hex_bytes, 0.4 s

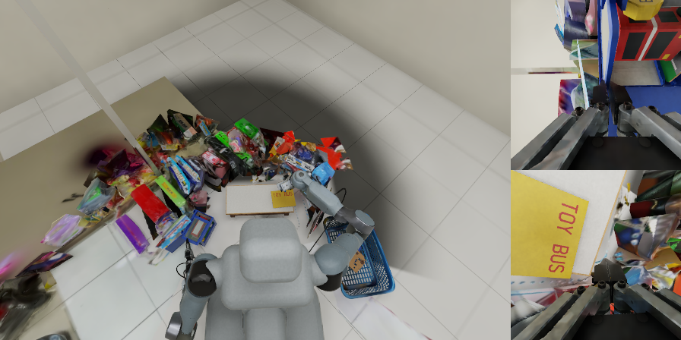R 172 1423 659, -19 91 36, -41 -41 82, 0. L -419 1513 323, -25 1 97, 0 100 -1, 4. Camera 1647, 0 88 47, 100 1 0

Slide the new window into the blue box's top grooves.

800800800800800800FFF8677FE87F800800800FFF
